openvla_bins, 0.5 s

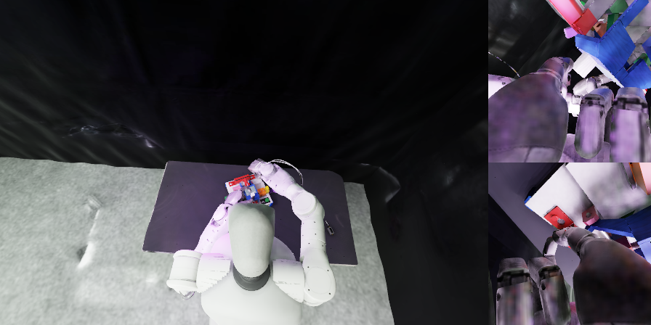R 61 72 1418, -5 42 91, 41 84 -37, 0, tips -32 -91 190, -30 -95 189, -18 -75 99, 1 -78 91, 19 -87 80. L 39 182 1286, 80 1 60, -36 -79 49, 32, tips -45 75 198, -43 115 198, -17 75 101, 3 76 93, 21 82 84. Camera 1324, 2 -53 -85

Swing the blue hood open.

128 128 128 128 128 128 0 128 128 128 128 128 128 128 128 128 128 128 128 128 128 128 134 128 132 128 128 128 93 128 128 128 128 128 128 128 128 128 128 128 128 128 128 128
